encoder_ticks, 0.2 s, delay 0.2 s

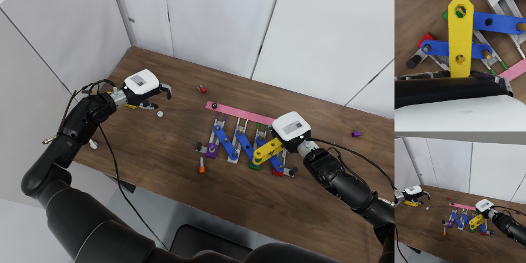R joints -43 -33 56 -22 -58 25 50, 441 -67 98, 1 -1 -100, 65 76 0, 29, tips -46 133 169, -43 178 166, -39 122 101, -55 121 97, -76 122 92. L joints -14 61 -12 9 24 -25 -13, 445 353 132, 12 -34 -93, 73 -60 32, 40, tips 30 127 177, 28 184 175, 27 120 107, 46 120 106, 67 124 106. Camera 56 99 807, 42 13 -90, 31 -95 0
1557,1675,2684,1792,1384,2331,2615,29,-46,133,169,-43,178,166,-39,122,101,-55,121,97,-76,122,92,1883,2748,1906,2154,2326,1759,1901,40,30,127,177,28,184,175,27,120,107,46,120,106,67,124,106

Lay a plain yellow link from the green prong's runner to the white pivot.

1575,1838,2678,1870,1270,2326,2673,14,-46,133,169,-43,178,166,-39,122,101,-55,121,97,-76,122,92,1883,2748,1906,2154,2326,1759,1901,48,30,128,177,28,184,175,27,120,107,46,120,106,67,124,106
